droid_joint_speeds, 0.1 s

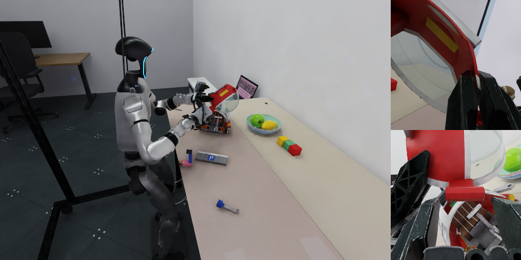R joints -22 -55 27 -32 88 -6 -12, 320 -64 182, 81 58 6, 48 -60 -64, 46. L joints -39 21 -12 -8 -54 21 -23, 343 -31 228, 49 -81 31, -86 -41 29, 5. Camera 69 -845 587, 20 83 -53, 97 -23 0

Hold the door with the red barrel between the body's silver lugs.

[0.21, -0.12, -0.08, -0.11, 0.02, -0.06, 0.08, 0.44, 0.00, 0.00, 0.00, 0.00, 0.00, 0.00, 0.00, 1.00]
